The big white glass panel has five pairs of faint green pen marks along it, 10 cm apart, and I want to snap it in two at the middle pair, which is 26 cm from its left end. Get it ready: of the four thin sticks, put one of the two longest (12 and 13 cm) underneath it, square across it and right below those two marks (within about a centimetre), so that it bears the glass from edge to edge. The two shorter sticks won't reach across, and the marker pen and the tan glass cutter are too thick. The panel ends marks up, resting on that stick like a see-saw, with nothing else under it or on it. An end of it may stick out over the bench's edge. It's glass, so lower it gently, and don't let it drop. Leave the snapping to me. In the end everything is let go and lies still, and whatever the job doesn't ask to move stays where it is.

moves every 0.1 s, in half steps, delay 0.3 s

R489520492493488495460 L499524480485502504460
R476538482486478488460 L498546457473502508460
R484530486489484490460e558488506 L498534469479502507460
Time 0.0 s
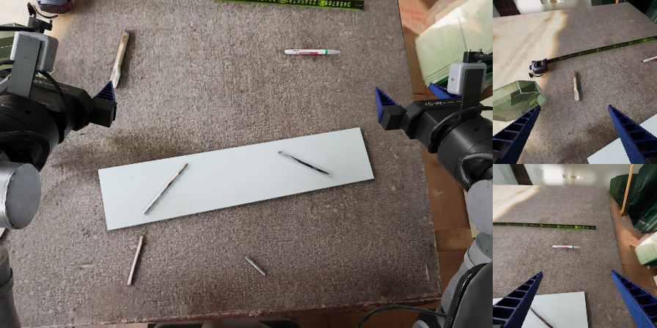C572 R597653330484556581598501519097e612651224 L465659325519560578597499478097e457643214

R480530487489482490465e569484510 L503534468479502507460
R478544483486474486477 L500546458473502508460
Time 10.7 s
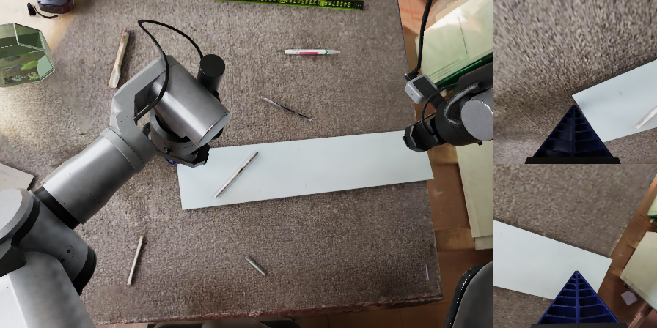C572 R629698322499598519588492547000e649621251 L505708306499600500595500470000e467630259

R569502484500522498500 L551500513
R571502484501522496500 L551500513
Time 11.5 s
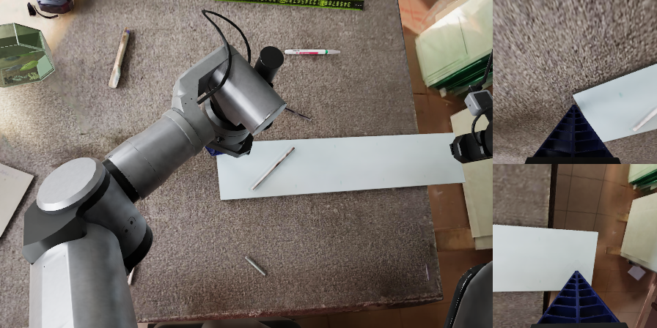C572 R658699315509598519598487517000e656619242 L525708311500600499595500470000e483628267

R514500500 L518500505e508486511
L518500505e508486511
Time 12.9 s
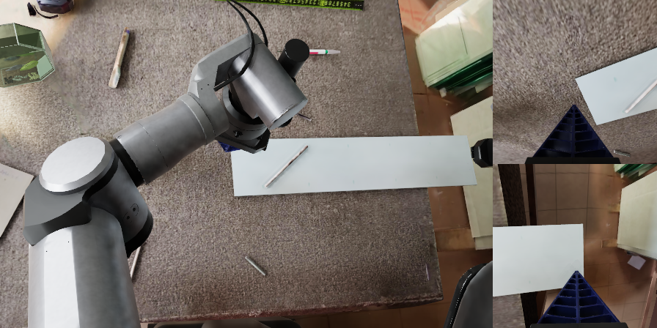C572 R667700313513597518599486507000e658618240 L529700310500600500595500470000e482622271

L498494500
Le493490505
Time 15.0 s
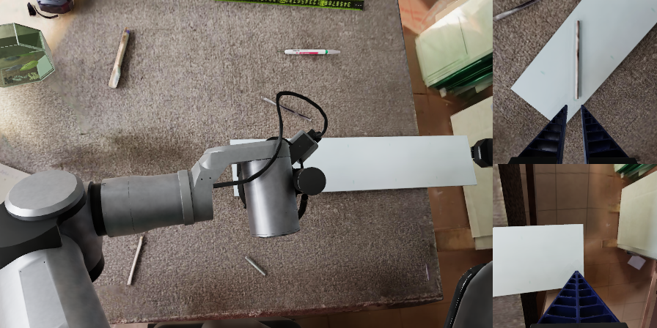C572 R667700313513597518599486507000e658618240 L549702294525594525571500430022e471630261

L506514501
L506514501500502500500
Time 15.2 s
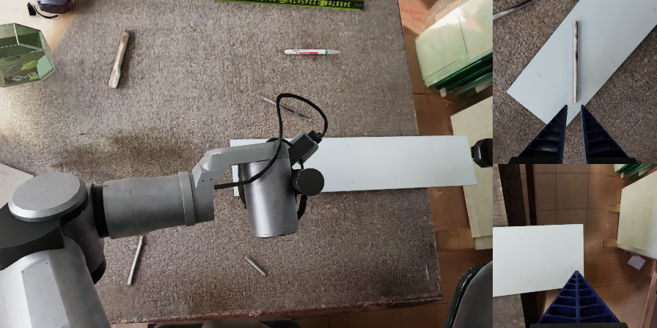C572 R667700313513597518599486507000e658618240 L550704295525594525572500430022e472630261

L502512500
L500510498
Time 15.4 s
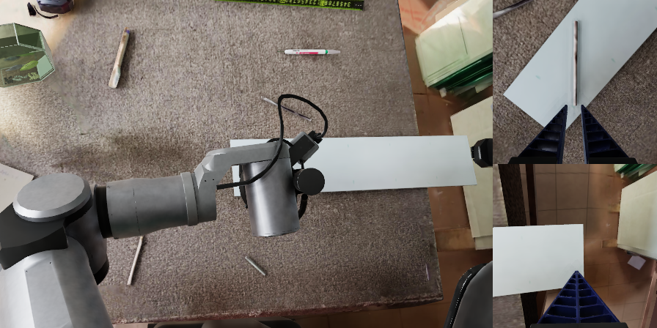C572 R667700313513597518599486507000e658618240 L551705295525594525571500430022e473631261

L500506498
L502506498
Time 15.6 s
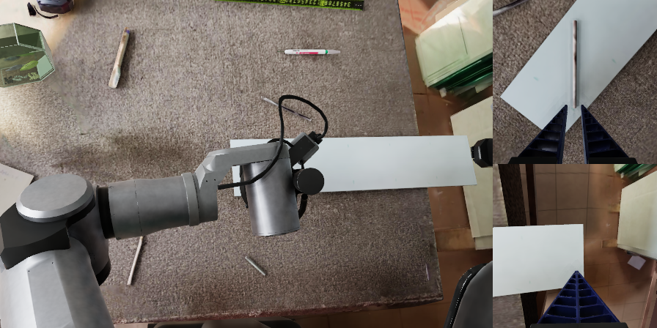C572 R667700313513597518599486507000e658618240 L551706295525594525571500430022e473631261

L502504498
L500504498
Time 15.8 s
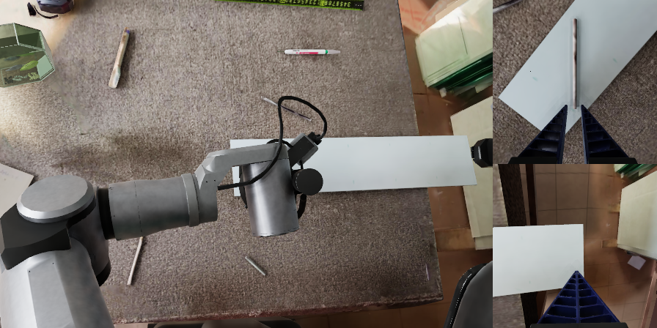C572 R667700313513597518599486507000e658618240 L550706295525594525571500430022e473631261

L500504500
L500504500
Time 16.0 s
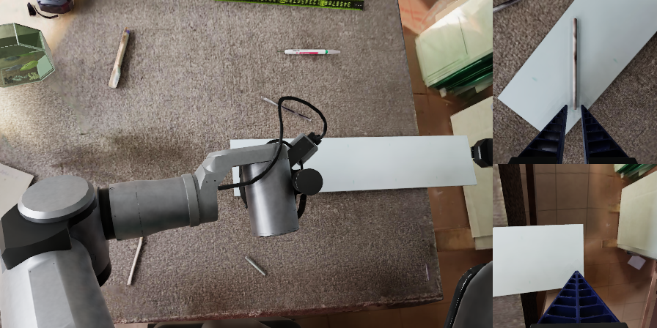C572 R667700313513597518599486507000e658618240 L551707295525594525571500430022e473631261

hold
L500504498
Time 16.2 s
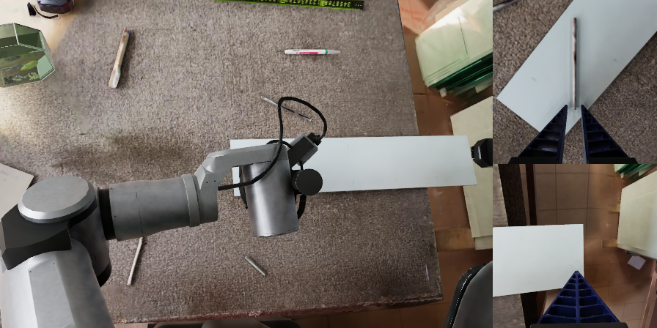C572 R667700313513597518599486507000e658618240 L551707295525594525571500430022e473631261

L498504498
L498504498
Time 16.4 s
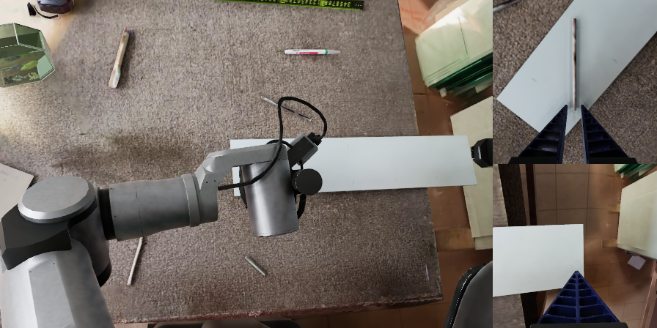C572 R667700313513597518599486507000e658618240 L551707295525593525571500430022e473631261

L498504498
L498504498
L498504498
L498504498
L498504498
L498504498
L498504498
L498504498
L498504498
L498502498
L500500498
L500500498500502500477
L500500498500502500477
L500500498500500500489
hold
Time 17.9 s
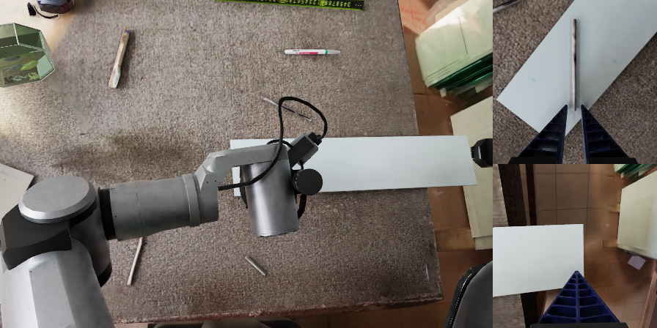C572 R667700313513597518599486507000e658618240 L551707295525593525571500429011e473631261

hold
hold
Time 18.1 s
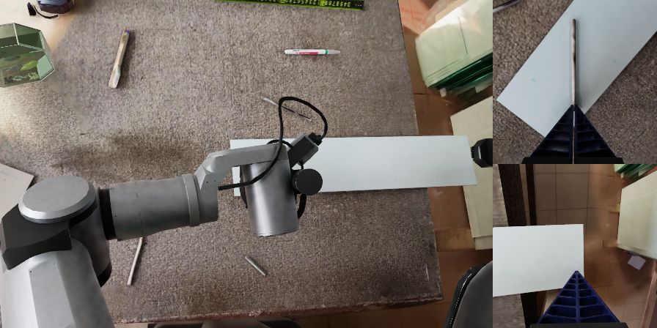C572 R667700313513597518599486507000e658618240 L551707295525593525571500429004e473631261

L497470495500498502496
L493440495500494502496
L500452502
L483476493504484501496
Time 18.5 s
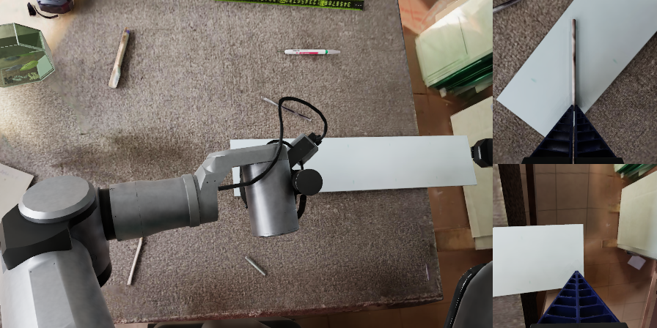C572 R667700313513597518599486507000e658618240 L550706294524594524571500430004e473631261

L462486482503468505496
R499524510 L459490474501464506496
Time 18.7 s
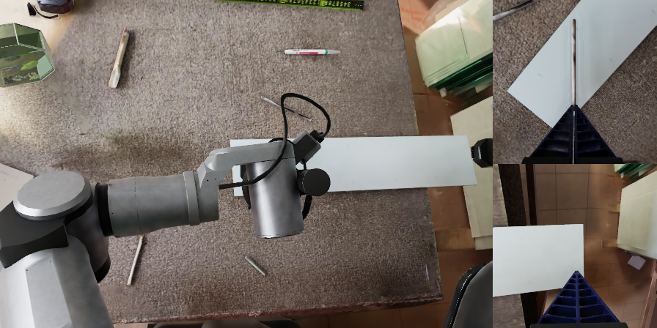C572 R667700313513597518599486507000e658618240 L550700294524594526572500431004e472630262

R499548520 L461496474501464506496
R499540510 L461498474501464506496
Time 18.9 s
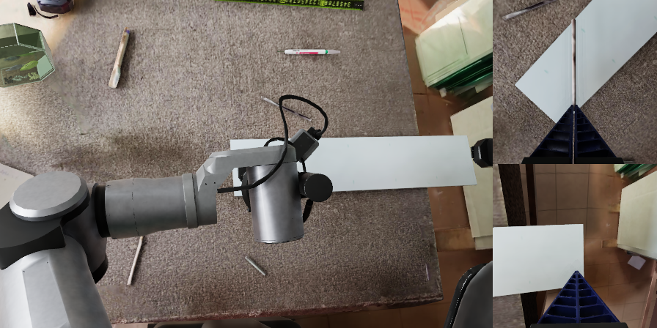C572 R667700313513597518599486507000e657619241 L545698293517594530582503443004e471631260

R502518502 L462500472501464506496
R502506500 L462500472503464507496
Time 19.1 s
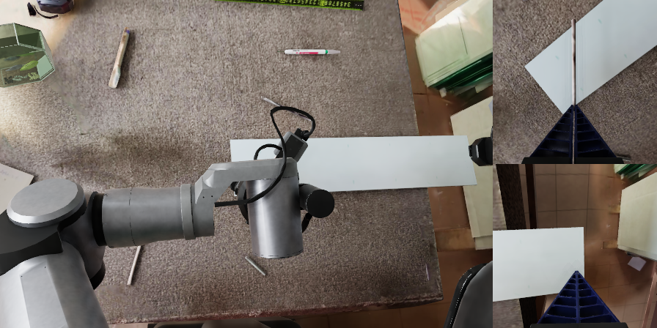C572 R667705315512597518599486508000e655620243 L540698290510594533589506455004e471633258

R500508498 L460500472503466507496
R501508494 L460500472501466506496
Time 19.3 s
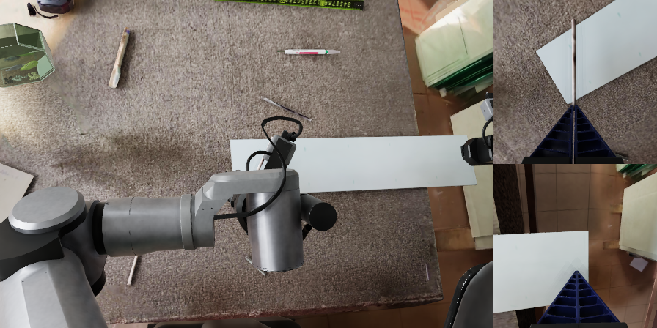C572 R667706315513597518599486507000e654621244 L536698288503594535594509468005e471635256

R499510492 L460500472501464504496e501502496
R497510492 L462502472501462504496e497492510
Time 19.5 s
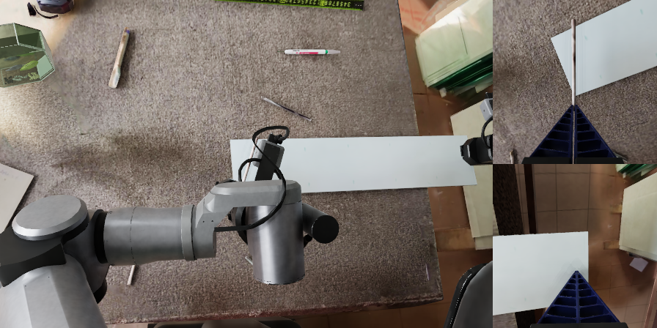C572 R667707316513597519599486507000e654621244 L533698286498593536597511478005e472636254

R497512490 L457504478503466508496
R497512490 L475504488501482506496
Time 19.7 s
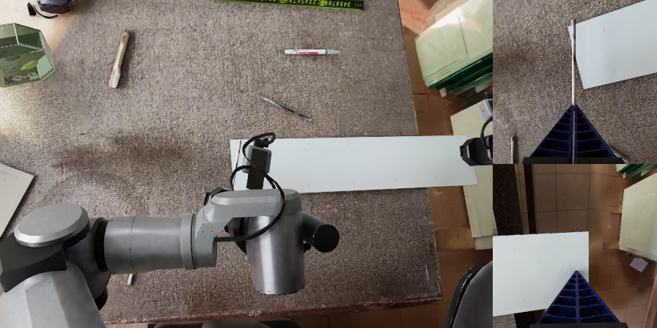C572 R667707316513597519599486508000e654621243 L529698283492593535599512492005e471637254

R497516490 L488514500501494504496
R497518490 L492526497500494500496e500486514
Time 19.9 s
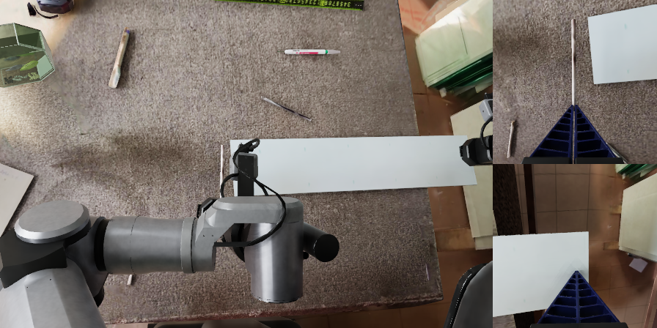C572 R667707316513597519599485508000e654621243 L524699280485593534599514506005e471635256

R496516487 L495522495e499480522
R496516487 L495516503
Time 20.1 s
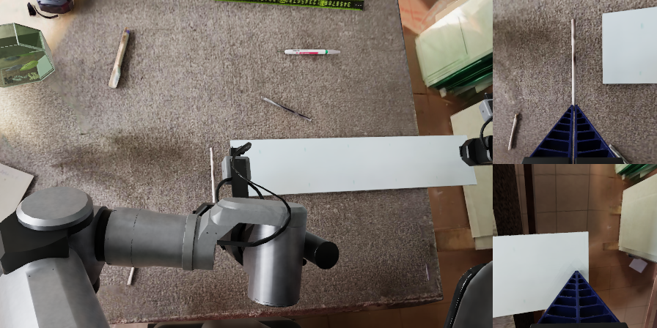C572 R667707316513597520599485507000e654621243 L523699280482592534598516508005e471633258

R496516487 L500518502
R496518485 L500518500
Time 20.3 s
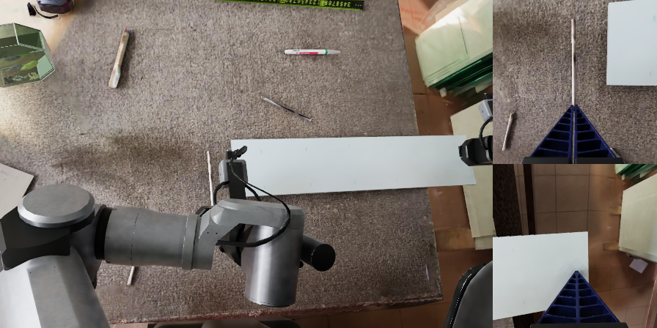C572 R667708316513597520599485507000e654622243 L522702279482593534598515510005e471632259

R496516485 L500512500e507484519
R496518485 L500504500e506476527
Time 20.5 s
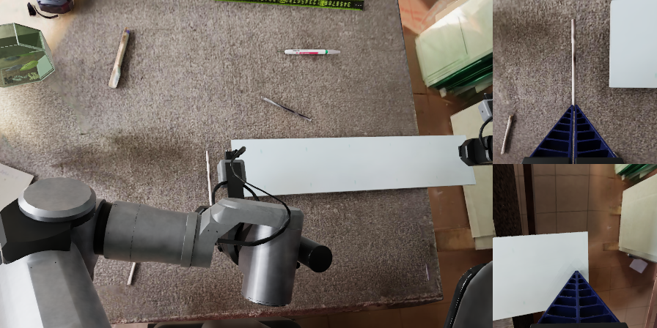C572 R667708316513597520599485507000e654622243 L522704280482592534598515510005e471631260

R496520485 L499498506
R496522485
